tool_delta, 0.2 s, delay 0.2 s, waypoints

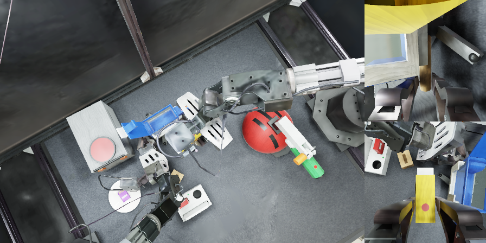R 19 612 65, -34 90 -29, -67 -1 75, 28. L -120 713 77, -41 44 80, 21 90 -38, 16. Camera 753, 0 99 17, 100 0 0

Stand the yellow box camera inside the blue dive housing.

R546569435493500512472 L500500500500500500484
